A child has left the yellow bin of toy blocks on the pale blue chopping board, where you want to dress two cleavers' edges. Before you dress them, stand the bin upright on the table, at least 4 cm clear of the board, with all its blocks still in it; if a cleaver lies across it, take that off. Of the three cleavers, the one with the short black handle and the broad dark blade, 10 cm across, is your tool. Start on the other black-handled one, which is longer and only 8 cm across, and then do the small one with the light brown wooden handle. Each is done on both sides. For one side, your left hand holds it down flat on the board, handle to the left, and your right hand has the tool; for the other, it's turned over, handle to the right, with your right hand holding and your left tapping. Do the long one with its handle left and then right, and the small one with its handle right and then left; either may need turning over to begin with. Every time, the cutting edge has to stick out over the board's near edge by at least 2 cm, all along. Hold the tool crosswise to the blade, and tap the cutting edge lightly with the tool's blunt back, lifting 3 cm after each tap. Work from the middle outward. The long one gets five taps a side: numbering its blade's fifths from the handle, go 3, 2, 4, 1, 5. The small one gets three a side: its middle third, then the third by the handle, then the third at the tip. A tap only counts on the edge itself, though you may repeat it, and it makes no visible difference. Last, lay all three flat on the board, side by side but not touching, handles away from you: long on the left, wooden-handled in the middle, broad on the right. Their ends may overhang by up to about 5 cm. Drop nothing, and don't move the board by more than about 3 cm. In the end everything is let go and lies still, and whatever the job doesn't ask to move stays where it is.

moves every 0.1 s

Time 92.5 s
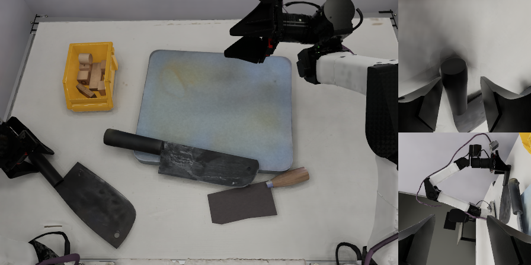C565 R513623355400491503491598515071 L399683319520593532568463564055

L502501498
L501488495
L499475493
L498457490
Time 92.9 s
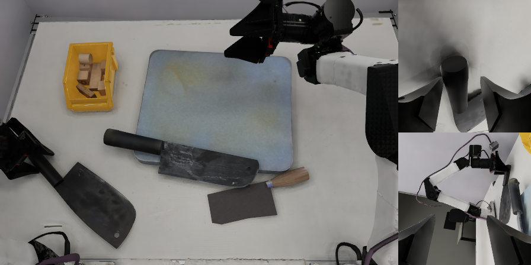C565 R513623355400491503491598515071 L399683318520593531567463564055

L495439490
L505437496500495503509
L518445496498490504509
L536463494494487503506
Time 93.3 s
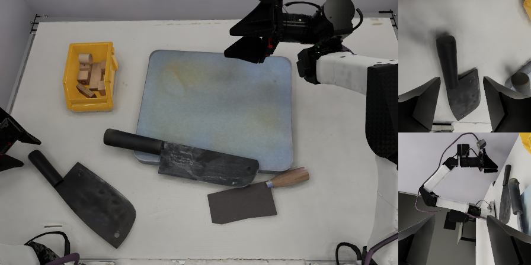C565 R513623355400491503491598515071 L399666318516592535566463565063

L544474495492485503500
L543481496493484503500
L542487494493483504500
L541490493493482504500
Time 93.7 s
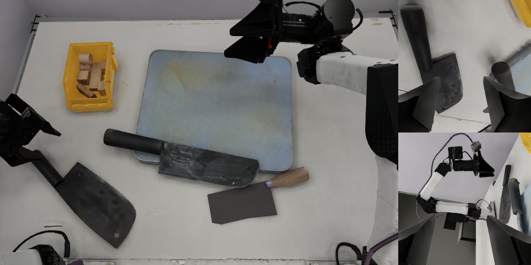C565 R513623355400491503491598515071 L414660319511594534563467571063

L538492495493482504500
L538493496494482505500
L537494496495482505500
L535494496495482506500
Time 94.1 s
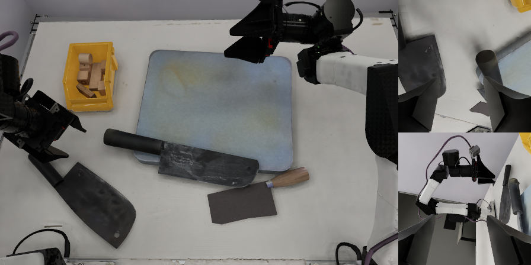C565 R513623355400491503491598515071 L429658320507595530558471576063

L535494497496482506500
L534494499497481507500
L533493501498482507500
L533492505499482507500
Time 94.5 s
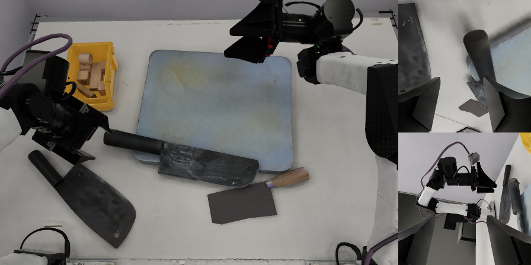C565 R513623355400491503491598515071 L443659318502596527552476582063

L533493507499481507500
L531494507499482508500
L532496507499481508500
L529497506500481509500
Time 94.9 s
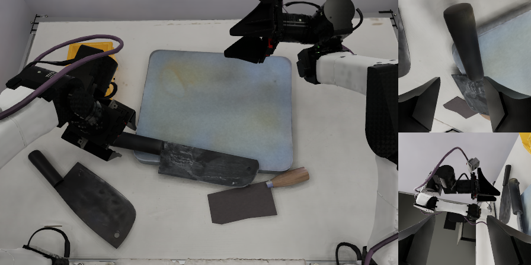C565 R513623355400491503491598515071 L457659320496597524545480587063

L525497506500482509500
L516496504501484508500
L510498505501484508500
L505500504501485508500
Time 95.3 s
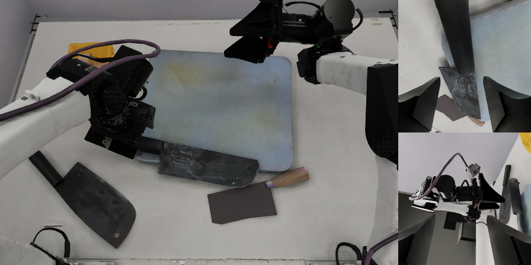C565 R513623355400491503491598515071 L465661321490597522536483592063

L504501503501487508500
L503500502501489508500
L501498502501491508500
L500496503502492507500
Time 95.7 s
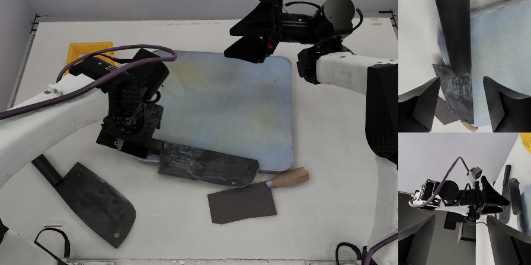C565 R513623355400491503491598515071 L469663321487597520531485594063

L500497503502492507500
L499498502501492507500
L500497502501493507500
L497496502502494507500
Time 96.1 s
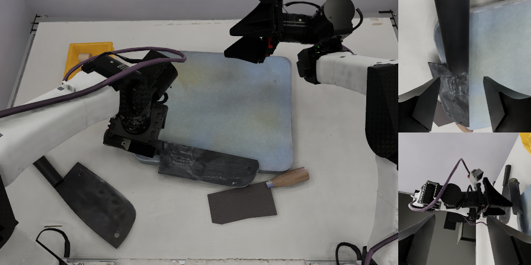C565 R513623355400491503491598515071 L471664322484597518526486596063

L494494501502496507500
L492492500502497506500
L492492501502497506500
L493492501502497506500
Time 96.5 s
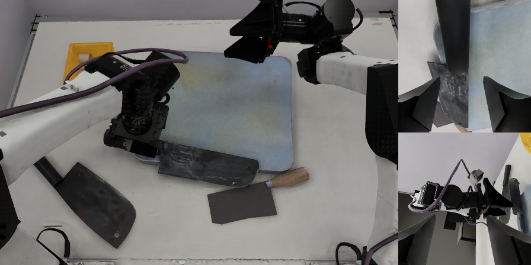C565 R513623355400491503491598515071 L471664322484597518525486596063

L493492501502497506500
L493494500502498506500
L494497499501499504500
L496500498
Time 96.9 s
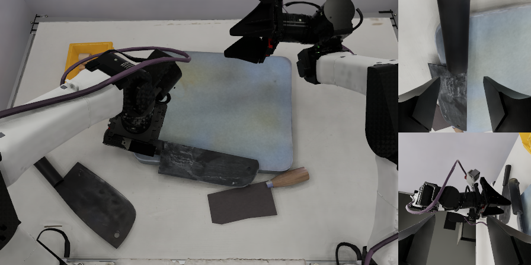C565 R513623355400491503491598515071 L470663322479596520524486596063

L498500500
hold
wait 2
L500509500
L498517501500501498500
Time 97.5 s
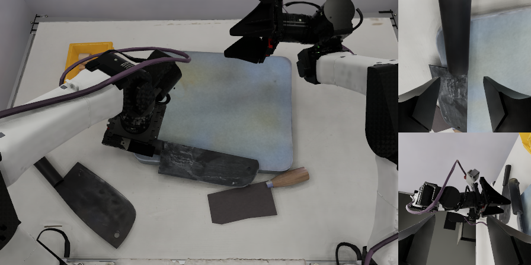C565 R513623355400491503491598515071 L469663322478596520523486596063

L497524500499501497500
L496528500499501497500
L500521502500502496500
L501519504500502496500
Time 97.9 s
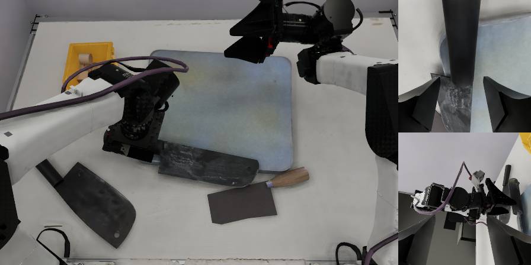C565 R513623355400491503491598515071 L468668322478596519523486596063

L502517503500502496500
L501518502499502497500
L501515500498502497500
L501515500498502497500
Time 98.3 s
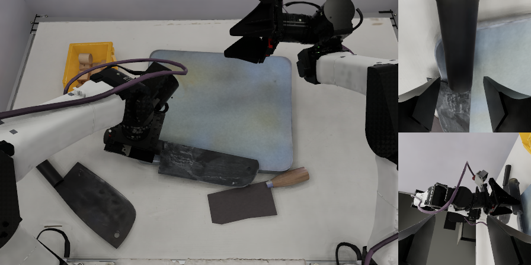C565 R513623355400491503491598515071 L468671323479596520523485596063

L501515499498502498500
L500515498498502498500
L500515498498502498500
L500514498498502498500
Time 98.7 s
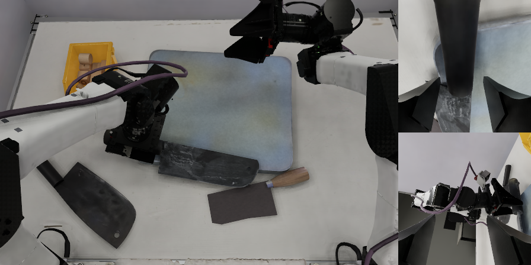C565 R513623355400491503491598515071 L468673323479596520523485596063

L500512499498502498500
L500510499498502498500
L500509498498502498500
L500508497498502498500
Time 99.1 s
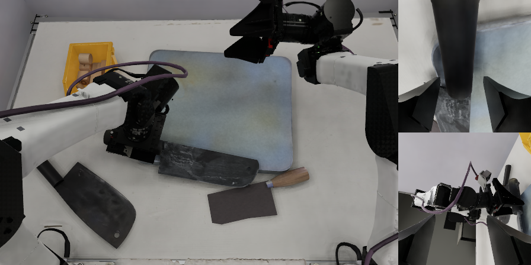C565 R513623355400491503491598515071 L468674323479596521523484596063

L500508497498502498500
L500507497498501498500
L501504499
L501502500
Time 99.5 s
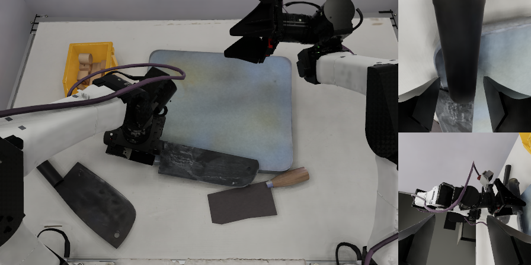C565 R513623355400491503491598515071 L468676323481596519524486596063

hold
hold
hold
hold
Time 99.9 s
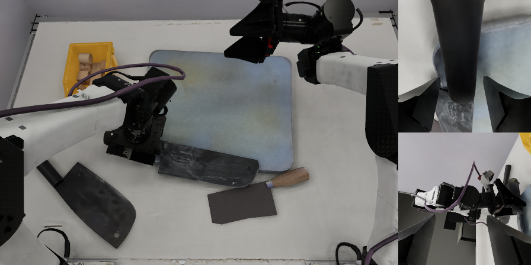C565 R513623355400491503491598515071 L468676323482596519524486596063

L499500499500500501460
L499500499500500501460
L499500500500500501460
L499500499500500501463
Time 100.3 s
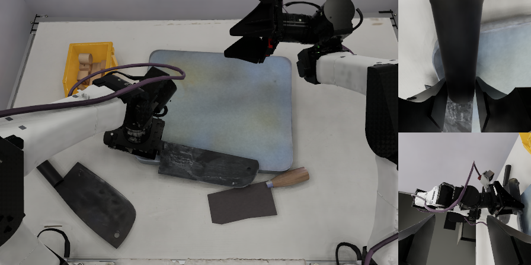C565 R513623355400491503491598515071 L468676323482596519524485596038

L499500499500500501463
L499500499500500501463
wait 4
R503500500496501499493 L499485500
R507501499493501498493 L499470500
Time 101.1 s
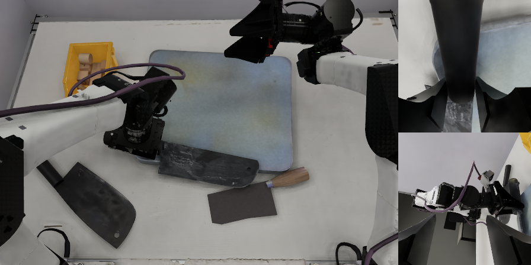C565 R513623355400491503492599514068 L468676322481596519524486596038

R510502498489501497494 L499455501
R512500495487501497500 L500441503
R516495493487502497500 L504430510505500497490
R517491491488502497500 L505425512507500496490
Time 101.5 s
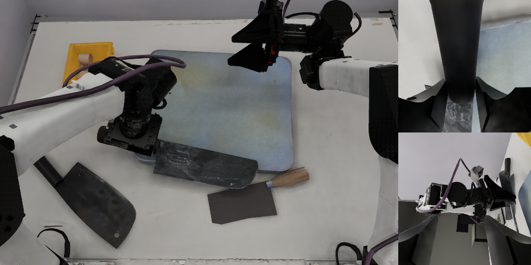C565 R515628355400495506495600498065 L467668321478597514525492597038

R513487491493501498500 L504436509507500496490
R513490489491500497500 L504444505507504492490
R515496486486500496500 L505452503508507488490
R515502484481501495500 L510454506509513483490
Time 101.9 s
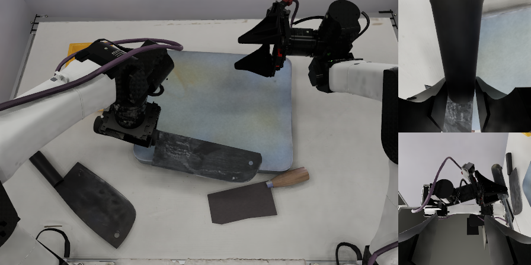C565 R519629353400499509497599484065 L468659322481597515527491596038

R514503483479501495500 L516453511511516478490
R503503486479501495500 L523455514513519475490
R493503488479500496500 L530457517514521472490
R492500492485500497500 L537457520515522471490
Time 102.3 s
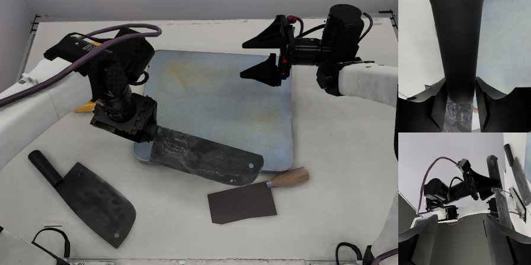C565 R520632351401505512501593464065 L469654323499599517538485591038

R495497493491500498500 L541455523516522469490
R497493492496499499500 L545452526517522468490
R499490492 L548448528518522467490
R499488492 L551446530519523466490
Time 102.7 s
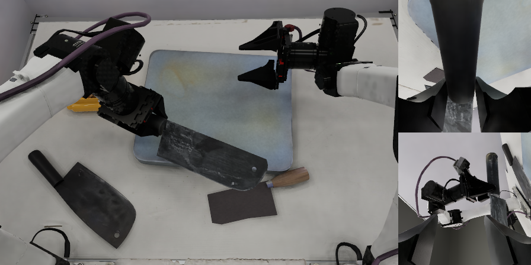C565 R519634351401508513502590456065 L476651325520596518548475584038

R499486491503497501500 L553444532519523465490
R499487492503497501500 L546447530518518470490
R499491494503497501500 L548445532519518469490
R500497495 L540446528518514474490
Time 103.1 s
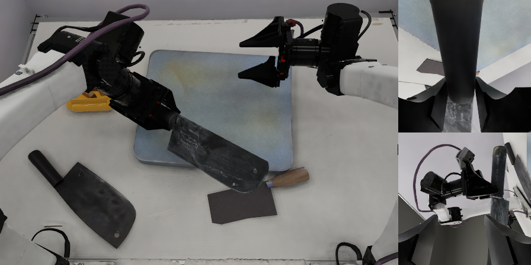C565 R519630350401507513502591460065 L483650328537592516554465577038

R500501497 L544441529518516471490
R500502498 L539443527518513474490
R500502499 L543440529519516470490
R500502500 L538442525518513472490
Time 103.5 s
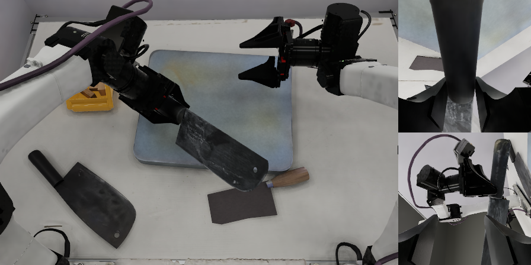C565 R519630349401507511502592460065 L488648331547587514556459572038

R500502500 L542438527518516469490
R500502501 L537439524518513472490
R500502501 L533439522517511474490
R500502501 L536437522518514471490
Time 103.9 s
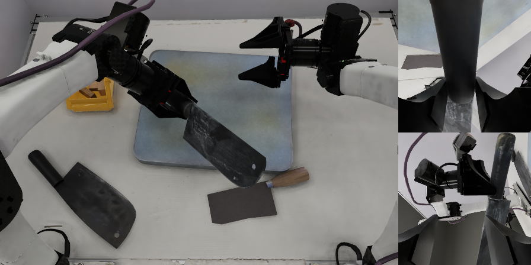C565 R519630349401507511502592460065 L492648333555583512557453568038

R500503501 L533438519517513473490
R500502501 L539436523518516468490
R500502501 L534437520518514471490
R500502501 L531436517517513473490
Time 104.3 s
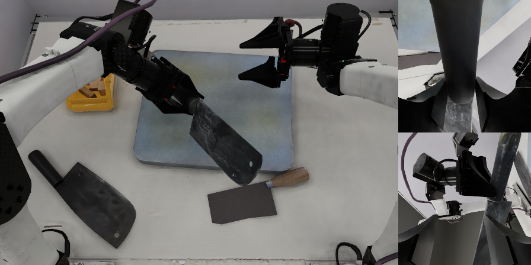C565 R519630349401507511502592460065 L496648336562578509556447564038

R500502501 L532434517518515470490
R500502501 L529433516518513472490
R500502501 L532433517518515469490
R500502501 L531433516518516469490
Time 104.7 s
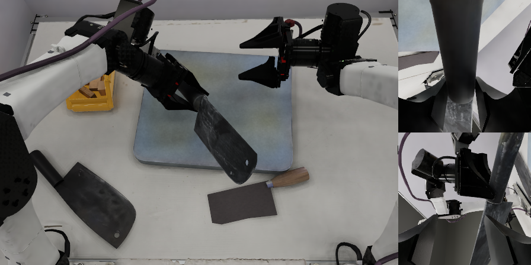C565 R519630349401507511502592460065 L498647337567574507556443560038

R500502501 L529433514517514471490
R500502501 L528432513518516469490
R500502501 L524432510517513472490
L525431510517515470490
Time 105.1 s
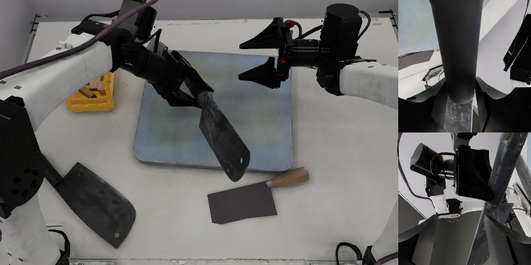C565 R519630349401507511502591459065 L502646339574567504554437556038

L525431510518516469490
L524432509517515470490
L523432509517515471490
L522431507518518468490
